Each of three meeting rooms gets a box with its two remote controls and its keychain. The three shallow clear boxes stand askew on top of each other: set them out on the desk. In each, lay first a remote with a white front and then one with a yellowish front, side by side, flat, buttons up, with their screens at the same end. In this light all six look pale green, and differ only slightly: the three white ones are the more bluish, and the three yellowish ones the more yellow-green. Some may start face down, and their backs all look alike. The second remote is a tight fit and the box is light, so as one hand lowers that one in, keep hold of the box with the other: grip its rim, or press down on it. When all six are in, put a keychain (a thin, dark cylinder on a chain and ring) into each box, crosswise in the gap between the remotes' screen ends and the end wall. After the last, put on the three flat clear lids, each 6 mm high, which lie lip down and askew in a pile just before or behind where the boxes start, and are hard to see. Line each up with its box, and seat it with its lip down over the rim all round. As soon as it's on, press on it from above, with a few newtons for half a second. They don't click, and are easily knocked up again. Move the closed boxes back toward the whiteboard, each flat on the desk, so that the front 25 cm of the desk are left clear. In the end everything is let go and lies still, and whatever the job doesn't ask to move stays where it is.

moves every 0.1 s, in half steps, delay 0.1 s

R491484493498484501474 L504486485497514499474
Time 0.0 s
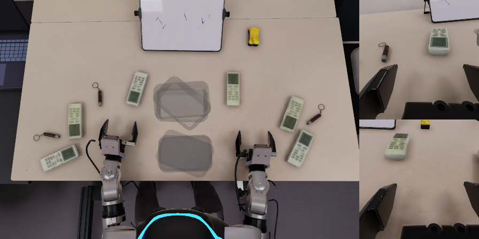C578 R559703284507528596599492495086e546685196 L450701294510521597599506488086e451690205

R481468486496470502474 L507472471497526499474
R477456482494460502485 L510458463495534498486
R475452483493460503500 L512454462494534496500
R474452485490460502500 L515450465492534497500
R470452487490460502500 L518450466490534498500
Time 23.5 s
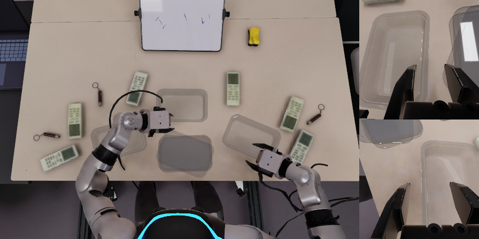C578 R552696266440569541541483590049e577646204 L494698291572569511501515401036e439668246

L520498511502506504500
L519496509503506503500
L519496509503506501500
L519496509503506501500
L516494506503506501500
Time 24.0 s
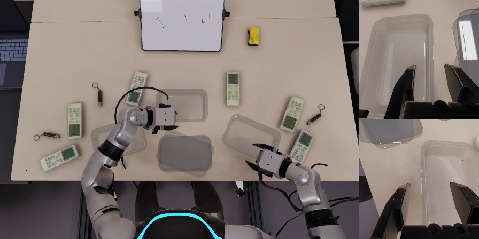C578 R552696266440569541541483590049e577646204 L497699293571570509499514401036e442668249

L511494504
L507494501
L507492501
L507492501
L507492501
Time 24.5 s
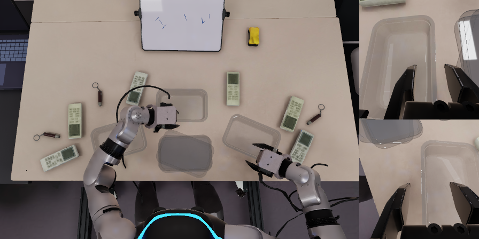C578 R552696266440569541541483590049e577646204 L498699294571570508498514401036e444668250

L506494499
L504496500
L504498498
hold
hold
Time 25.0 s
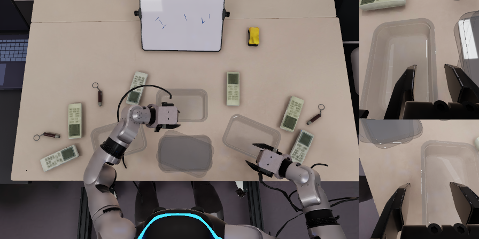C578 R552696266440569541541483590049e577646204 L498698294571570508496515401036e444668250

hold
hold
L500514500
L500524500
L497530499
L497524499
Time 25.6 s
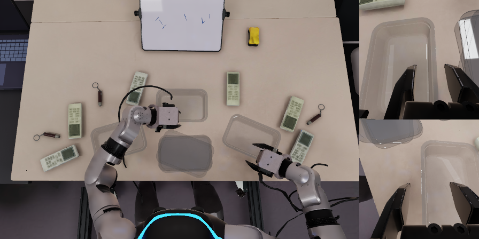C578 R552696266440569541541483590049e577646204 L499700294571570508496516401036e445668250

L497520499
L499520498
L498522496498498501500
L498522496
L498522496
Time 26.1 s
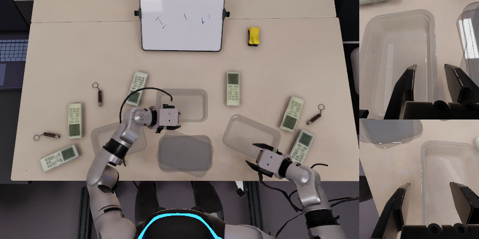C578 R552696266440569541541483590049e577646204 L499704294571570509496516401036e445670250

L498520496
L498514496
L498508496
L499506498
L498506496
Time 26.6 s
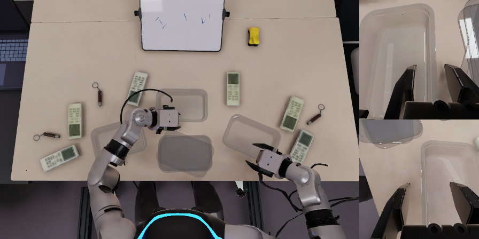C578 R552696266440569541541483590049e577646204 L499706294571570509497516401036e446671249

L498506496
L499504498
hold
hold
L500500500500498500464
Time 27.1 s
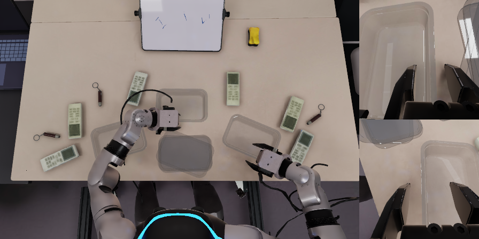C578 R552696266440569541541483590049e577646204 L499707294571570509497516401036e446671249

L500500500500498500464
L500500500500500500479
hold
hold
hold
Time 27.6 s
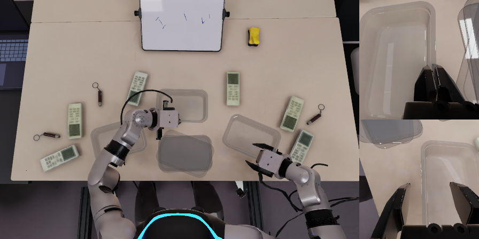C578 R552696266440569541541483590049e577646204 L499707294571570509497516401003e445671249

L498478501
L498454501
L503446503502486499498
L511448506503474497498
L515470509503464497498
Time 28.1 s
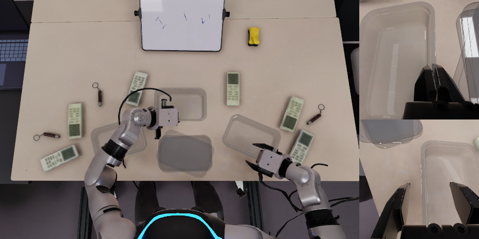C578 R552696266440569541541483590049e577646204 L498701294569571512501516401003e444670249

L510492509499458498498
L510512509501456497498
L510518509501458497498
L504512509502472499498
L500510509502484499498
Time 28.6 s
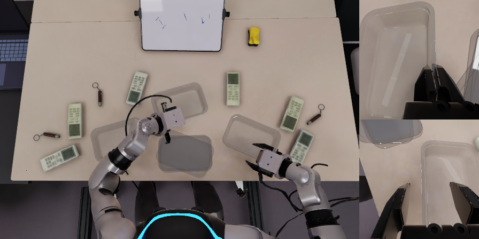C578 R552696266440569541541483590049e577646204 L501702295563571531529515406003e445674246

L499514507504492498498
L502516504
L500508504
L502508504
L503512501
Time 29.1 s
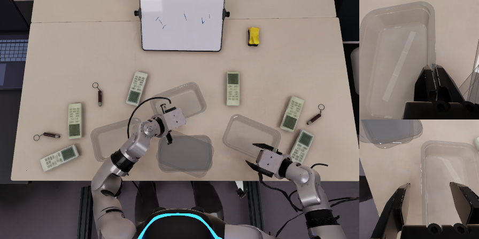C578 R552696266440569541541483590049e577646204 L500705295562571534535515407003e446676245

L503516501
L502516499
L501514497
L500510496
L502508495
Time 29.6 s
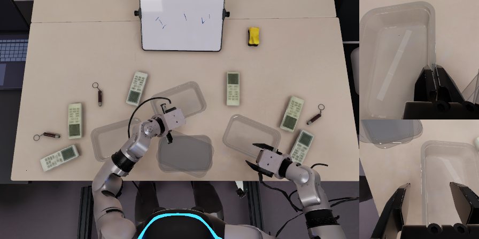C578 R552696266440569541541483590049e577646204 L501707296562570536535516408003e447676245

L502508495
L502508495
L502508495
L502508495
L499508494
L499508494
L499508494
L498506496
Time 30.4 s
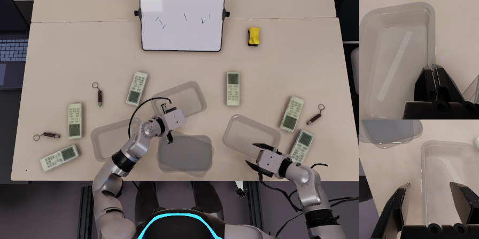C578 R552696266440569541541483590049e577646204 L501707297562569537535517408003e447677244

L500508496
L498508494
R500500500500500500521 L500506496496500502540
R500500500500500500521 L498506496496500502540
R500500500500500500511 L499496503502500499537
L503488507506500498517
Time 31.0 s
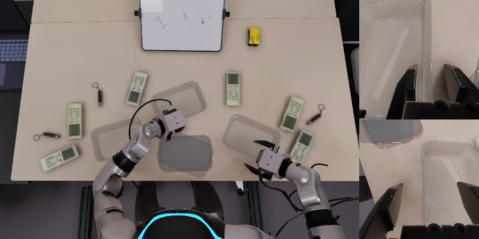C578 R552696266440569541541483590069e577646204 L501709295561571534535514407039e447677244

L501490506504500498505
L500490504
L502492504
L501492506
R498500510499508503500 L501472506
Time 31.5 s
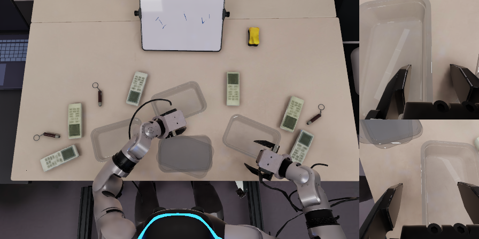C578 R552696266440569541541483590069e577646204 L501709295562571534534515407050e447677244

R496500521500518504500 L502452506
R493500529501524508500 L500438504504500498500
R492504527500526509500 L499440503
R492504536500534509500 L484448509502494495500
R489502544498540510500 L470458515500488491500
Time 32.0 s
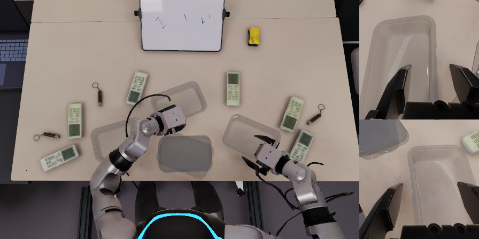C578 R551695271445566551554483582069e577648205 L500699297562570537535517408050e445674246

R487504549496544511500 L452474521499482487500
R488508547494544511500 L443486525498478486500
R487510545493544509500 L435496526498472486500
R489512544491544508500 L429502528497468484500
R489512544491544508500 L427506527497462484500
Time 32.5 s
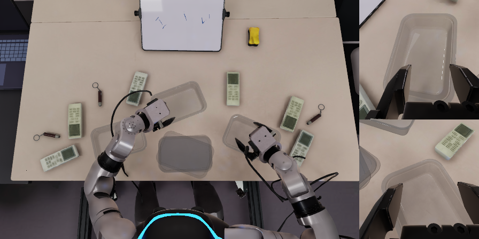C578 R549694284459562567579487560069e577654212 L489695301561565546550513415050e441674244

R489516540488544507500 L424506526498460486500
R490516537488542507500 L427504523497456488500
R493512540489542505500 L428504520494456492500
R495512539491540504500 L433502516492454492500
R494510535490536502500 L442502512491458495500
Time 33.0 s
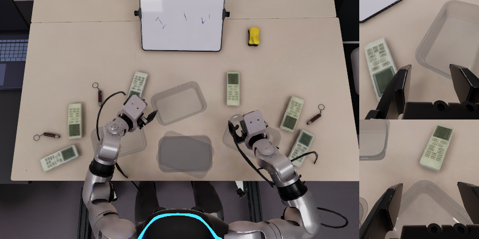C578 R546695295479563575595496530069e573664223 L473696306549561562575505435050e440677238

R496508521492524501500 L461502506492470497500
R495504519494520501500 L467502504493474499500
R494500522496520500500 L468502503493474499500
R490496526496520502500 L468500503493474499500
R494498516498514501500 L478500501494482501500
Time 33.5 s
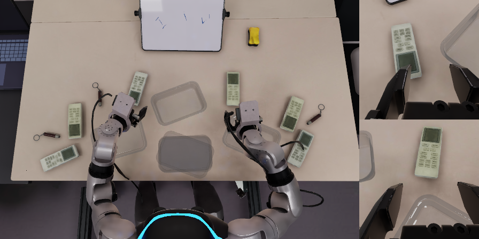C578 R545696301493566575599499510069e567669231 L464697308535564568589500454050e441678238

R493498514498510501500 L484498503496486502500
R492494517500510500500 L486498502496486502500
R489492520501510502500 L484498503496484502500
R490494517498510501500 L484498503496484502500
R490494517500512500500 L484498503494484502500
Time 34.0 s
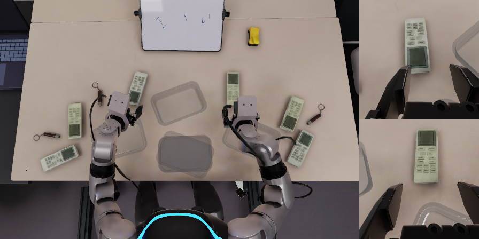C578 R544697304501568574600500499069e563671235 L461696308527566570594498466050e443679239

R491494515500508500500e479508518 L486500502496488502500
R491494508 L492500501496494502500
R495490509 L496502500
R500486509
R497488508
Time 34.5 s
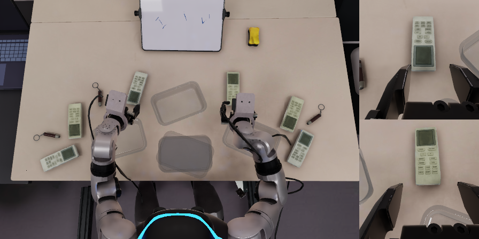C578 R543697305504569572600501494069e560673238 L458696309522568570596498472050e444679240

R495488509
R496490506
R495494504
R496498500
hold
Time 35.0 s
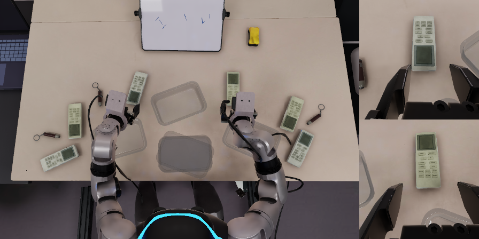C578 R543696306504568573600501494069e560672238 L458696309522568570596498472050e444679240

hold
hold
hold
L498514516501500502520
L497526529503498501520
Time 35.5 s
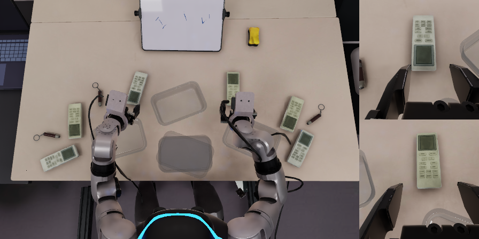C578 R543696306504568573600500495069e560672238 L458697309521569570596499472054e445679241

L499524529502498499511
L504522524
L505520522
L507522521
L506514515
